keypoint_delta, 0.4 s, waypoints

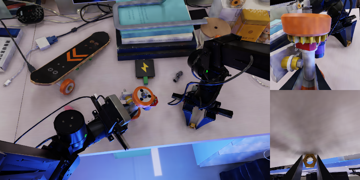R 172 590 216, -17 87 -46, 92 -2 -38, 22. L -7 529 240, 79 19 59, 56 19 -81, 18. Camera 605, 0 87 49, 100 0 0

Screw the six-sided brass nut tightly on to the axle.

R498499500519499493478501510 L500500500490497514510503485
